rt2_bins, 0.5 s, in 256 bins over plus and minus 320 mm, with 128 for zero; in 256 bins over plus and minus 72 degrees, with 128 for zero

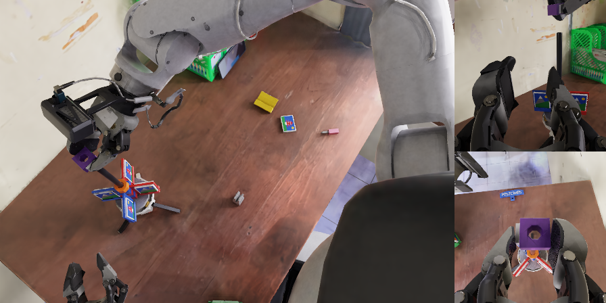R 515 -99 412, 32 81 -50, 93 -37 0, 37. L 458 59 350, 61 -74 28, -75 -65 -9, 31. Camera 229 -14 903, 12 -34 -93, -94 -34 0

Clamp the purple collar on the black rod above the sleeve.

0 128 128 124 128 128 128 255 128 128 128 128 128 128 188
